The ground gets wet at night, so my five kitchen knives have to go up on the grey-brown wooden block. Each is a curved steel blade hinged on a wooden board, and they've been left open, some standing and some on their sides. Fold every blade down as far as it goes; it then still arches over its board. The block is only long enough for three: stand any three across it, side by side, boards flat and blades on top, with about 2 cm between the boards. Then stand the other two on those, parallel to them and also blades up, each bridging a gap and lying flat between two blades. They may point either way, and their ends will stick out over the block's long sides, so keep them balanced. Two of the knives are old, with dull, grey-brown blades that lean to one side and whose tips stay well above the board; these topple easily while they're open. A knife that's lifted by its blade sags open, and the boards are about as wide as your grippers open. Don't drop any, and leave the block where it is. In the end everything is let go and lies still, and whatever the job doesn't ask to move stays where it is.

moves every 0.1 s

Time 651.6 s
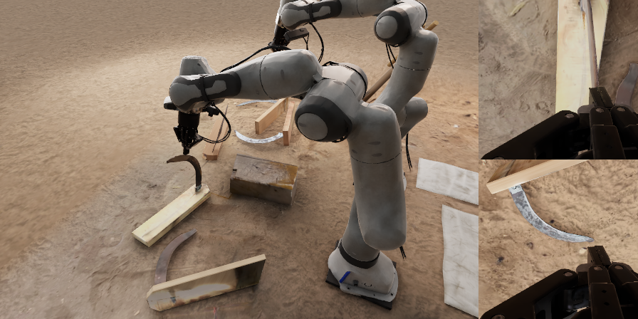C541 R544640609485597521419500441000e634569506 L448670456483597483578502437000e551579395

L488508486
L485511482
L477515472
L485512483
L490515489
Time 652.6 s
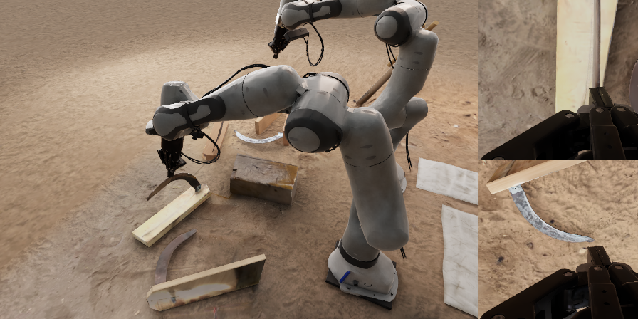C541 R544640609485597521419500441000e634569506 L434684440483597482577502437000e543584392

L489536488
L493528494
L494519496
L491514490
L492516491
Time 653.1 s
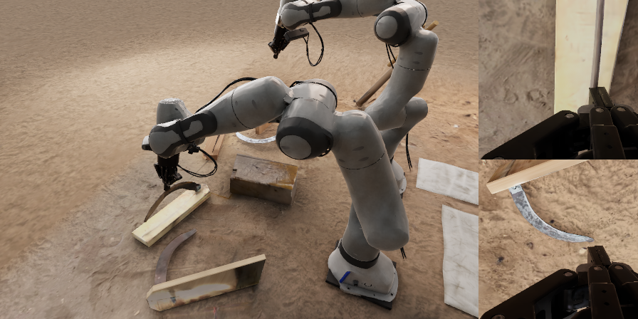C541 R544640609485597521419500441000e634569506 L430696434483597483578502437000e538588392

L496514498
L501505503
L501504502
L500505499
L500506499
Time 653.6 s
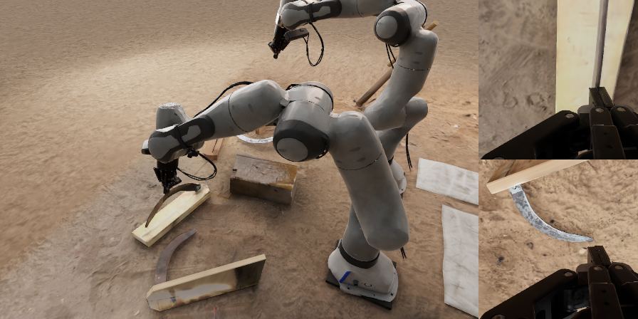C541 R544640609485597521419500441000e634569506 L429699434483597483577502437000e537589392

L508501505502499498520
L515497511504499496520
L522497521507500494525
L523500525508501493515
L519511522506501494509
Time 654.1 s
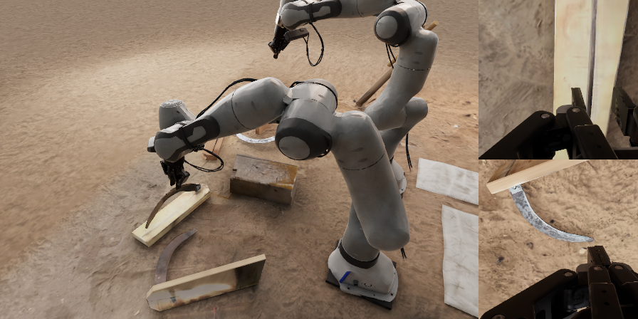C541 R544640609485597521419500441000e634569506 L438699443491599492577502437028e538588392

L514518516502500495500
L508524512500500496500
L505524511499501497500
L501513505
L501510504498500499500
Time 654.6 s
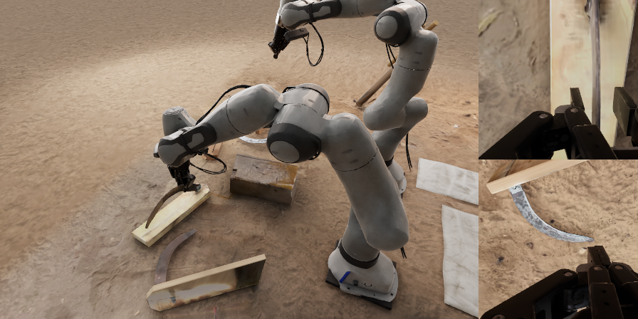C541 R544640609485597521419500441000e634569506 L442709448496600492577498436030e535593394

L502511504
L504516506499500498500
L501511504
L498503501
hold
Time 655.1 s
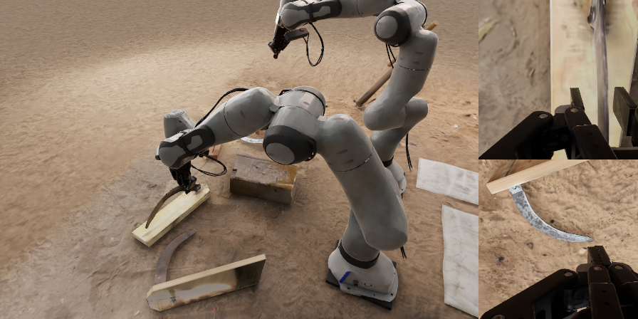C541 R544640609485597521419500441000e634569506 L443714450498600491576496436030e533595396

L500500500499500500470
L501500500499500500470
L500500500499500500473
L500500500500500500483
L500500500500500500492
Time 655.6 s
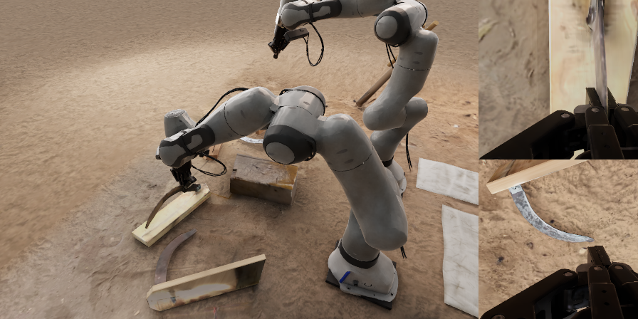C541 R544640609485597521419500441000e634569506 L443714450498599490576495436005e533595396

L499500500500500500495
L499500500500500500495
L499500500500500500495
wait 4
L499490499504500497495
L499480499507500494495
L500483498506500495495
L503492500
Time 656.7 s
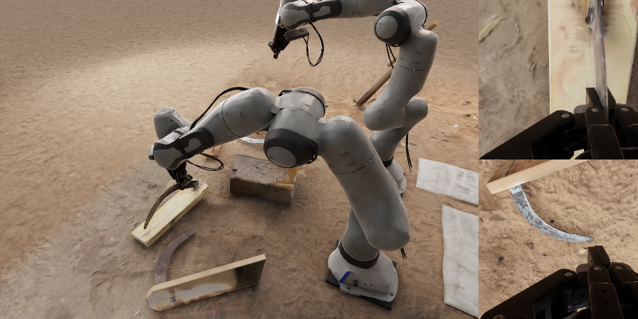C541 R544640609485597521419500441000e634569506 L441709449503600497576496436005e533594393

L505501504
L503499503
L501498501
L501497501
L502498500
L502498500
